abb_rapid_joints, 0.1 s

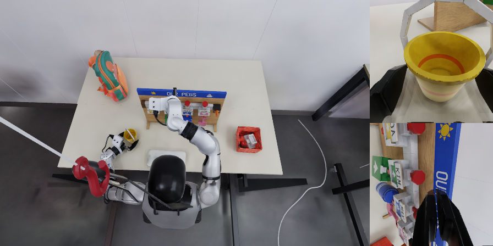R joints -137 -25 80 32 21 57 62, 387 34 328, 69 18 -71, 71 2 70, 0. L joints -16 49 -3 40 -41 -17 -52, 326 263 27, 81 -54 -25, -55 -83 1, 80. Camera -107 -45 1069, 46 1 -89, 4 -100 1
T_ROB_R: MoveAbsJ [-136.9,-25.0,79.7,32.0,21.2,57.2,62.0], vmax, fine, tool0;
T_ROB_R: g_MoveTo 0.0;
T_ROB_L: MoveAbsJ [-15.9,48.6,-3.0,40.0,-40.8,-17.3,-51.8], vmax, fine, tool0;
T_ROB_L: g_MoveTo 80.4;

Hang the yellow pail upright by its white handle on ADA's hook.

T_ROB_L: MoveAbsJ [-16.6,48.4,-3.5,40.4,-40.2,-17.2,-51.6], vmax, fine, tool0;
T_ROB_L: g_MoveTo 76.7;
